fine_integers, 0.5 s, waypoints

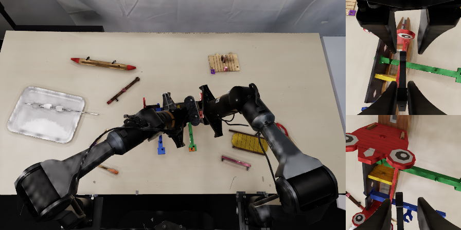R 293 -102 152, 10 42 -90, -93 -29 -24, 27. L 273 -43 180, 36 -40 -84, -92 -28 -27, 9. Camera 7 2 933, 34 -2 -94, 0 -100 2
29304,-10182,15175,-22219,15634,2260,2654,27256,-4324,17994,22881,-18306,8514,864

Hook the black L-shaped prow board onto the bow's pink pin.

29977,-8412,12823,-21974,15511,2051,2594,27255,-4324,17994,22872,-18287,8535,0
